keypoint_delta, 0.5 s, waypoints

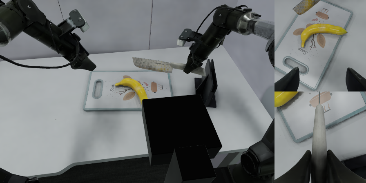R 186 503 549, -32 95 5, 41 10 91, 18. L -148 399 471, 49 83 28, 46 3 -89, 59. Camera 659, 0 76 66, 100 0 0

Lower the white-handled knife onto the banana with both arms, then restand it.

R518475459516502559513496519 L467464406494499557449489535
